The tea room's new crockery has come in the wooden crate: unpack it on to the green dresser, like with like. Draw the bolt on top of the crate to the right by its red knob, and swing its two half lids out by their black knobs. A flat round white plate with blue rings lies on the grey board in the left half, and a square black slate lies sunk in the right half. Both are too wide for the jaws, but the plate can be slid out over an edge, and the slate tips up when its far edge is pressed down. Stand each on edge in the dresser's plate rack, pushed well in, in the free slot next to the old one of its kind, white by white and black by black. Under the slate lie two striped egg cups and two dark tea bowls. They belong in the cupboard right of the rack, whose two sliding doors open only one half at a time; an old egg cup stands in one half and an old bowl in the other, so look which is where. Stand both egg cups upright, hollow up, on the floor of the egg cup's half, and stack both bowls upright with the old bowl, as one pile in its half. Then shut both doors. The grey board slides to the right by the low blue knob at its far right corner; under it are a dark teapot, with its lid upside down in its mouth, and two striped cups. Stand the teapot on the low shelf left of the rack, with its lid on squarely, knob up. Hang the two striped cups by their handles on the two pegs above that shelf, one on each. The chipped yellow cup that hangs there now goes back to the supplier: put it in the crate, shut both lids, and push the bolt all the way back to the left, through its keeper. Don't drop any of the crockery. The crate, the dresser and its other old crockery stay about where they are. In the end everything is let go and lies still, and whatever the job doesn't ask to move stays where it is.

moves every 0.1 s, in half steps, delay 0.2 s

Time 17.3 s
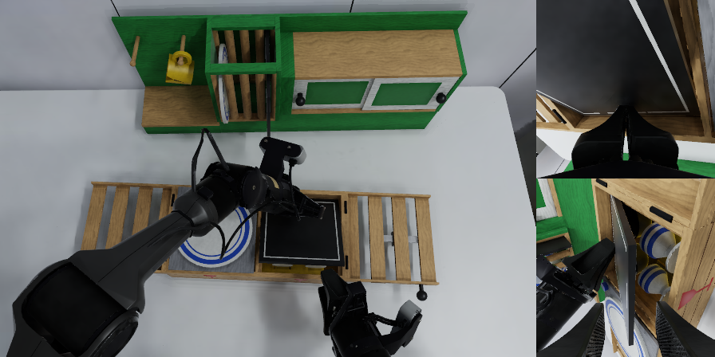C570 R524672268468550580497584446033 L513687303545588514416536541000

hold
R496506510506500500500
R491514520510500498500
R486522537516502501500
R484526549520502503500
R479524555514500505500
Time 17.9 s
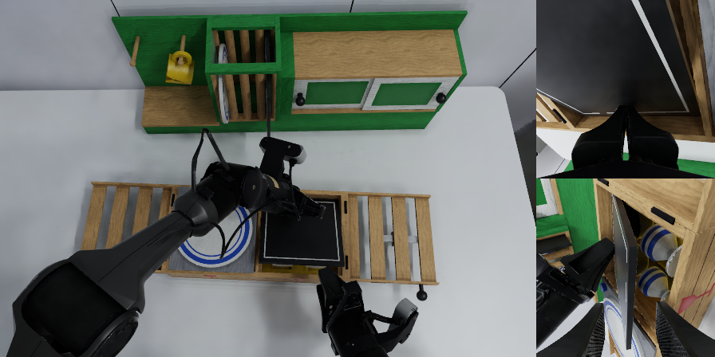C570 R523674270468547582500587450033 L513687303545588514417536541000

R478520553508500506500
R484508541504500504483
R491496530502500504483
R497492518500502502475
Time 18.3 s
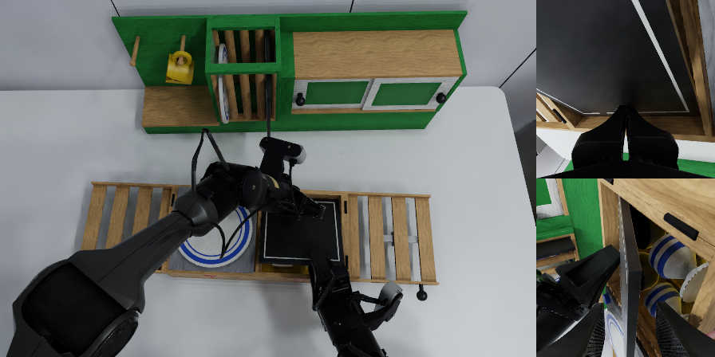C570 R519679278468542585499590456026 L513687303545588514417536541000

R500496508500502502483
R500496504
R500496502
R500496502
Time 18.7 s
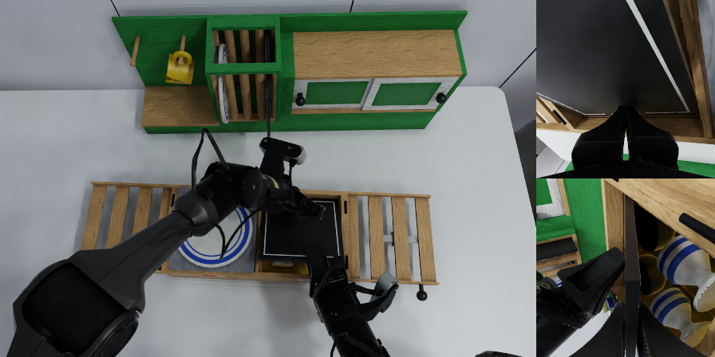C570 R519678280468541585499590456006 L513687303545588513417536541000

R500496502
R500496502
R500496502
R500496502
hold
R500496502
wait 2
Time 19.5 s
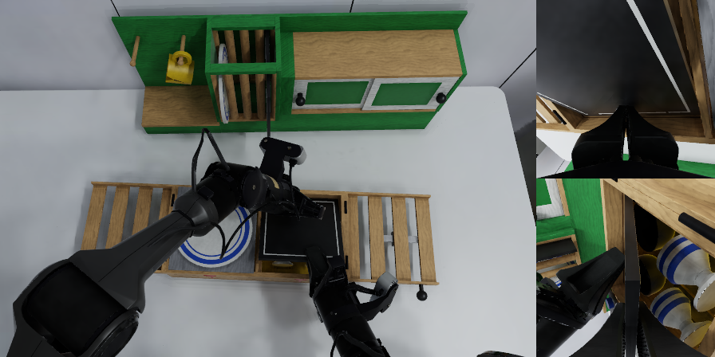C570 R519678280468542585498590455006 L513687303545588513417536541000

hold
L496488500
L492474500
L468446499
L446420498
R500486498 L402412492502500500514
R500474498 L369420486502502502506
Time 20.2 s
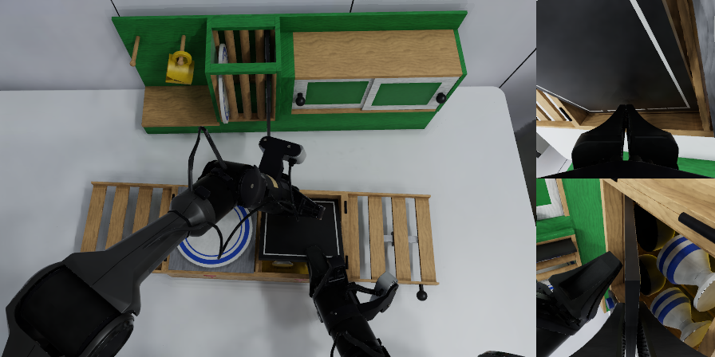C570 R519678280468542585498589455006 L510681302546588513417537541000

R500446494 L343438477510514506511
R502424492 L333446470514522509508
R500402494504496490495 L321460464523540513535
R496396496505492482495 L314468459531552515530
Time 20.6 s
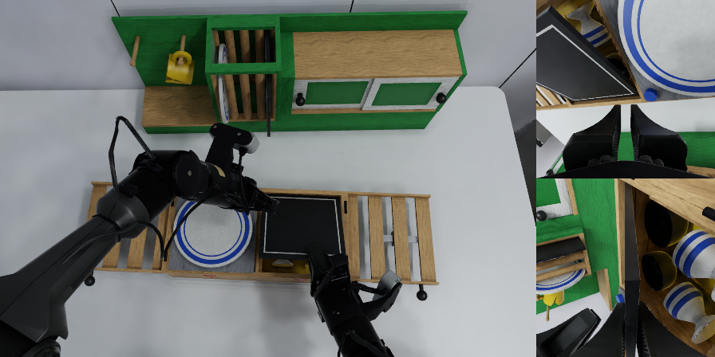C570 R519670280468541586496590456006 L487669300544588515418533547014

R488430505514480457495 L314476457535560518540
R479462515523472437495 L320480456537562518529
R473490523530466421495 L348482461531556515532
R471498529532464415495 L374486464527548513519
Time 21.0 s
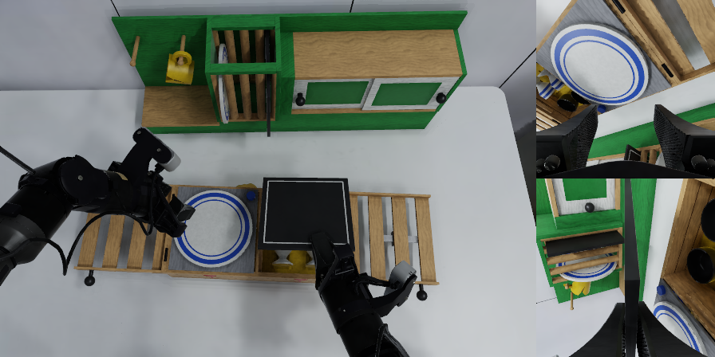C570 R518655282469539587514592464006 L455665295541589519433516573067

R469504531536462412495 L411488472520536509516
R465508530536462410495 L437492477514526505509
R465508530536462410496 L469494483506516500500
R464506532536462410495 L489496485502508498500
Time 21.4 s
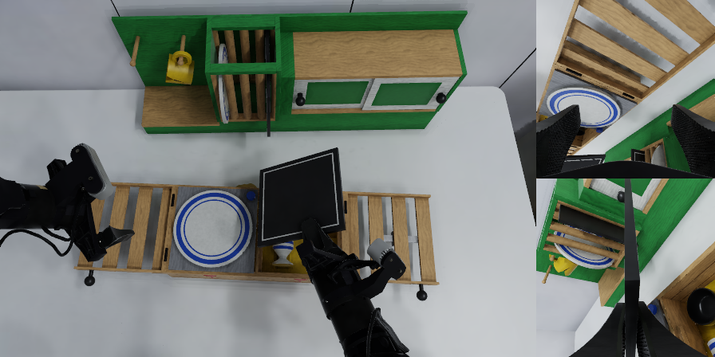C570 R515653288470536588559580487006 L436663292540589522451501587093

R466506534538462410495 L501498488
R464506534538464410495 L502498490
R462510538536468412495 L502498492
R460510544536472416495 L502498492
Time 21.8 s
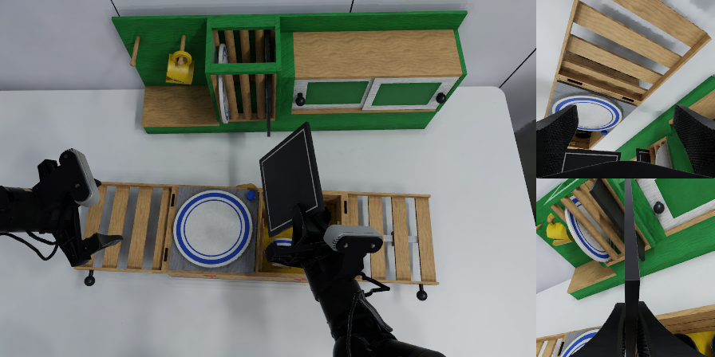C570 R511653294470532590590542515006 L434663292541589521454499589094

R460516552529490439495 L502498492
R461522558522504463495 L500498494
R468520551515512483495
R478518541508514494495
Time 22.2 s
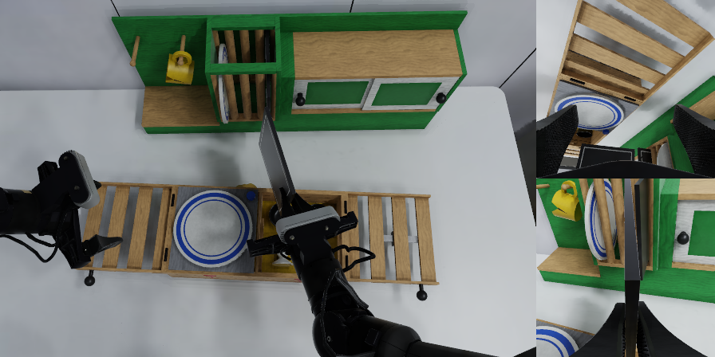C570 R504654303473528592596503527006 L435662291541589521454500589094

R489512524504510498496
R496508510
R498508502
R496506500
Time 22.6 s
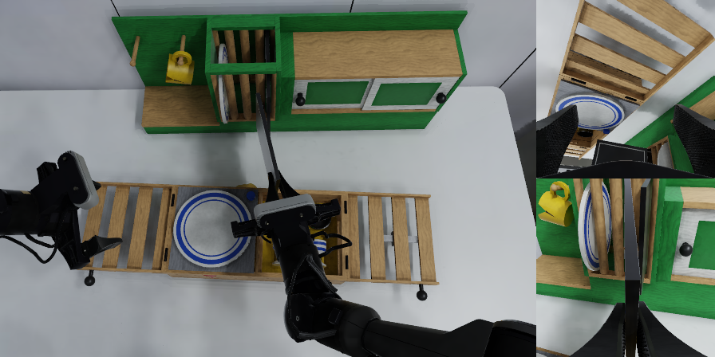C570 R502656308479525595598501521006 L434662290541589521454500589094

R496506500
R496506500
R496504500
R496502500
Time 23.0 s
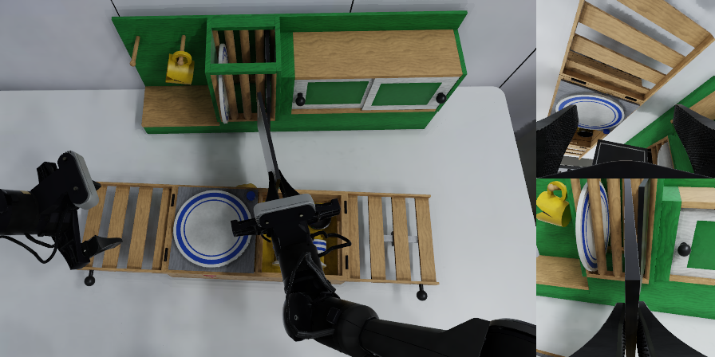C570 R502657308480525595598501520006 L434662290541589521454500589094

R498500500
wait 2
R494500508500504500495
R487500517500506500495
R483498527500512502495
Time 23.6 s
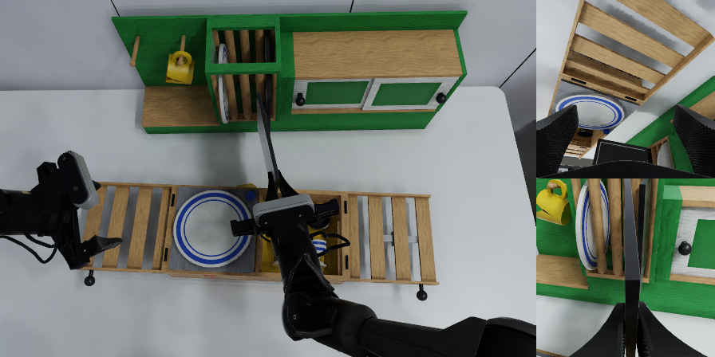C570 R501657308480525595598500520006 L434662290541589521454500589094

R483498531500514502495
R483498529498516502495
R483500525494516500495
R485500523490516500495
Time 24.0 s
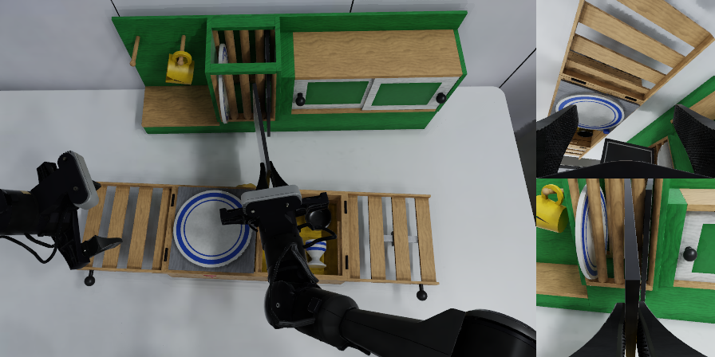C570 R498656313487524596599501513006 L434662290541589521454500589094

R487498523488516499495
R489496530486514499495
R486494533488512499495
R492498548490508500495
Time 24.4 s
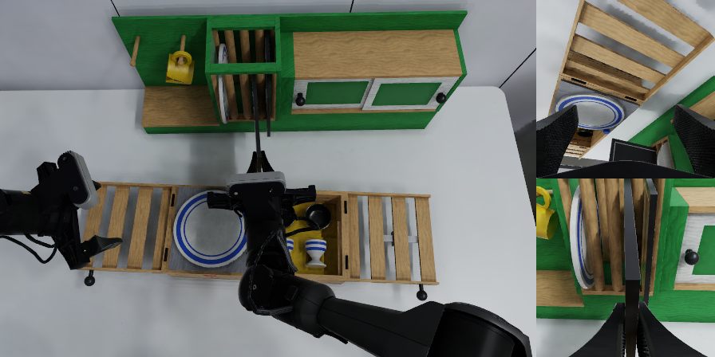C570 R495655317496529596600501504006 L434662290541589521454500589094

R497500560494504500495
R499500570
R499500574
R499500568
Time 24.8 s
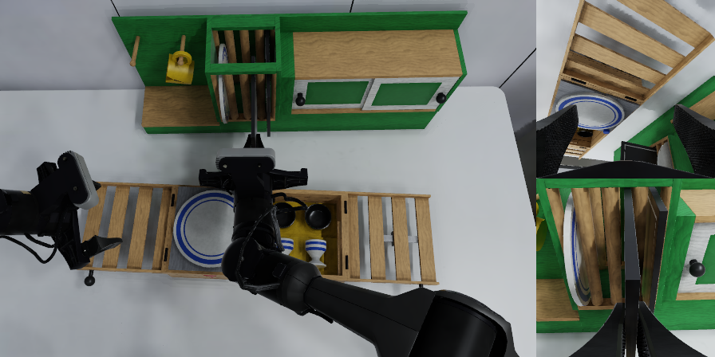C570 R494655326500531595600501500006 L434662290541589521454500589094

R499498562
R500498550494498502495
R500498540494498502495
R499500524494498502495
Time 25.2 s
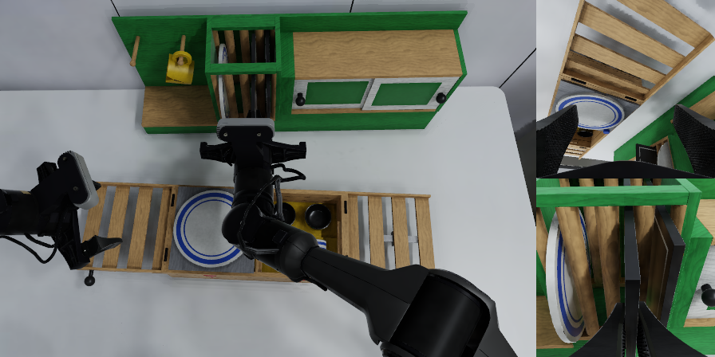C570 R493655336500532595600501500006 L434662290541589521454500589094

R501502514
R500502506498498502514
R502502504498498502509
R500502504498498502506
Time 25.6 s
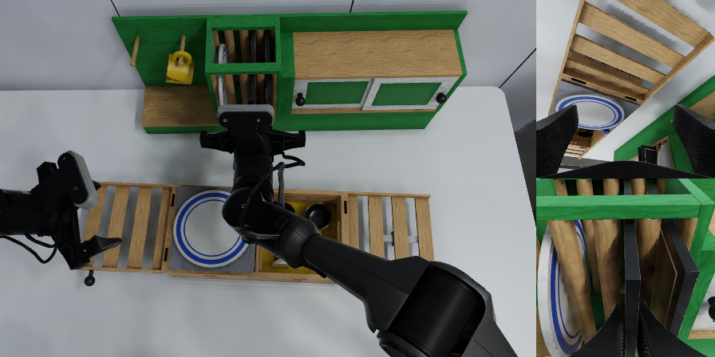C570 R493654339500534594600500500008 L434662290541589521454500589094

hold
R494502500
R494502498
R494502498
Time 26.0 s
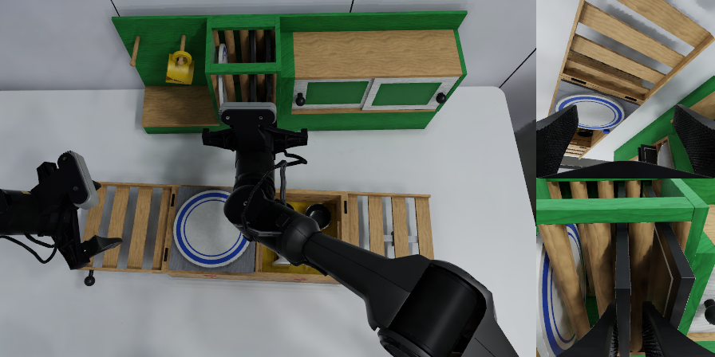C570 R494654339501534594600501499015 L434662290541589521454500589094

hold
hold
hold
hold
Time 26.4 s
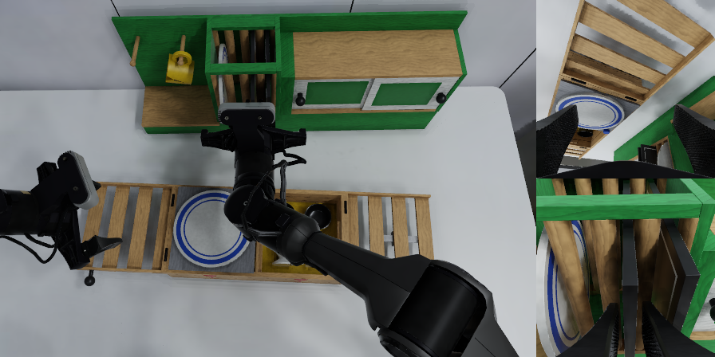C570 R493655339499535594600501500015 L434662290541589521454500589094

hold
R501498488 L516504505498502500500
R501498476 L530508507496502498500
R504500454500498500500 L567516515492504496500
R505502434502496498500 L601524525488506491500
R510504402504488506512 L634532536486506489500
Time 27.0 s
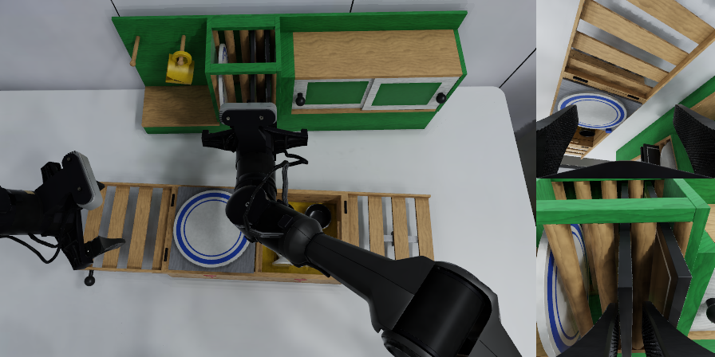C570 R494654337499535594600501501015 L439663290543589518456503590094

R517504381503482514512 L652534545487506487500
R516512371496492544510 L640546544488504489500
R512520370485504569500 L620556540490502492500
R510526370476516585505 L579556532496500494500
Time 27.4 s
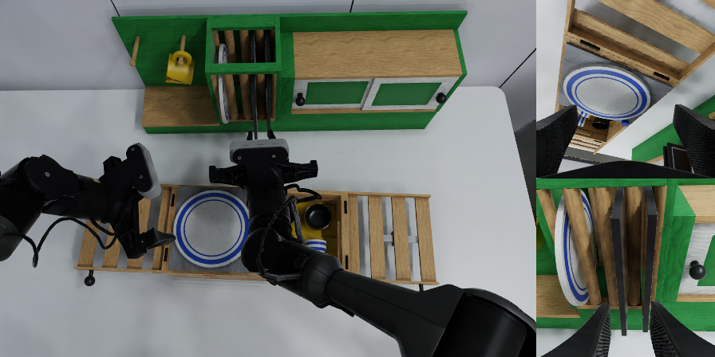C570 R497655319489535593599509508028 L461669294549587507463514592094

R512530370472520591500 L549550524
R514532371468524591506 L525530519
R518534371464524590500 L513516517
R520534371462524588505 L507508512
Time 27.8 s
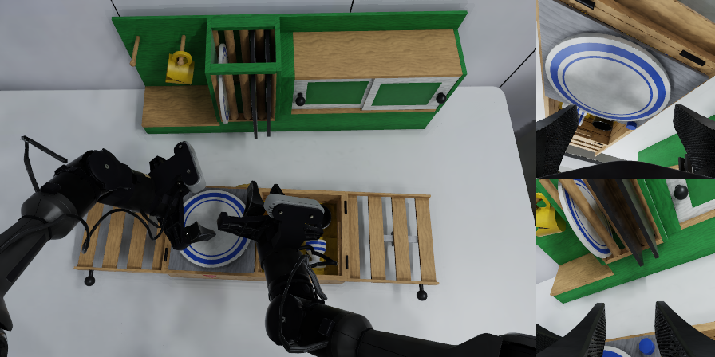C570 R498659298479542588583555494034 L471677297552586504463518591094

R520534371460524586500 L506506510
R519532385463522574500 L506506510
R517528399465520562500 L506506510
R516522421472516549500 L506504508
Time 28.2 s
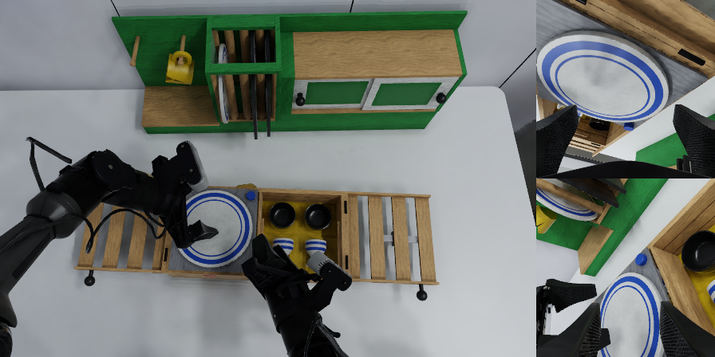C570 R500665276467548581546583470039 L471677297552586505463517591094

R515516437478514539500 L504500506
R514510463487510523500 L502500504
R513506485496506510500
R512504499
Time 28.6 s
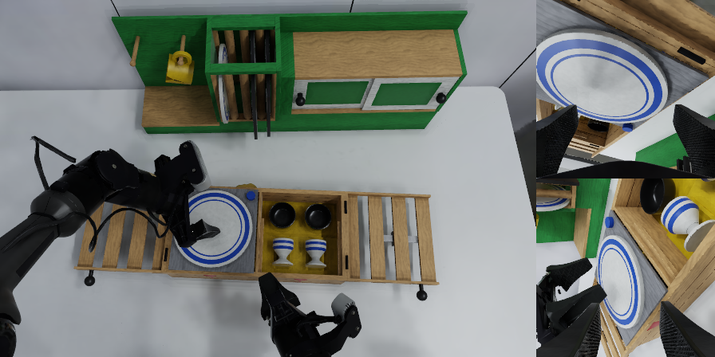C570 R501668264461551576523586454039 L472678298551586506463516591094

R510504500
R510502500
R508502500
R506502500
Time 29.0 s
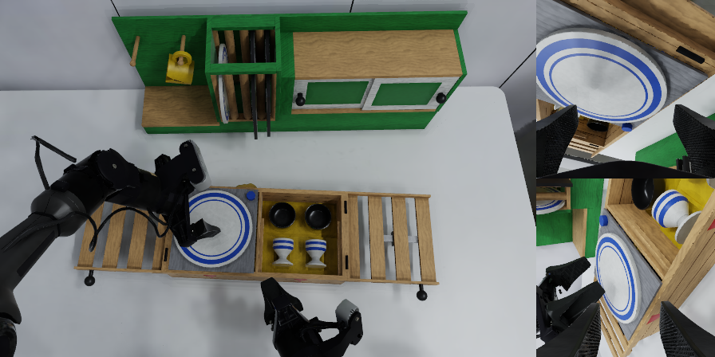C570 R502668264461551577521586453039 L472678298551586506463516591094

R504502500
R504504500
R502504500
hold
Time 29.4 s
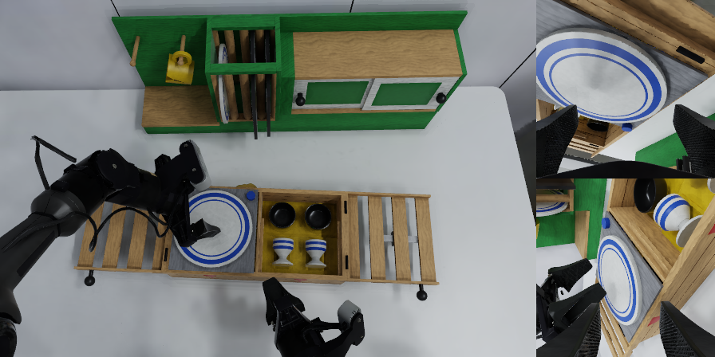C570 R502668264461550577521587454039 L472678298551586506463516591094

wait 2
L500508500
L502516500
L502522500
L500526498
L498520496
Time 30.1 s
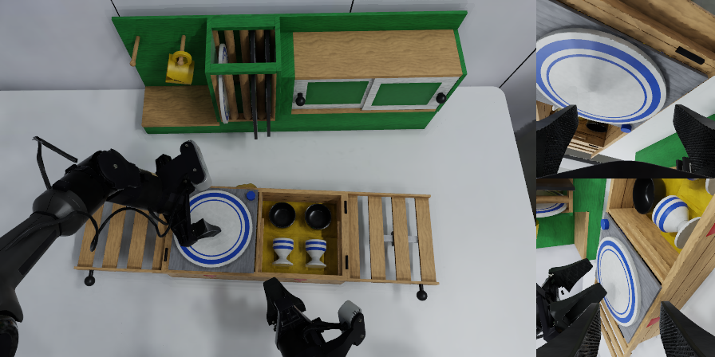C570 R503668264461550577521586454039 L472679299552585506463516592094

L498514492
L503510478
L508508464
L516506447
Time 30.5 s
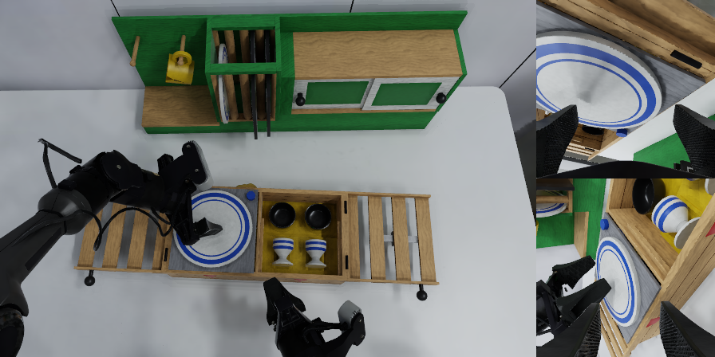C570 R503668264461550577521586454039 L473681299551585507463515592094

L521504431
L526504423
L526504421
L521502431494502500500
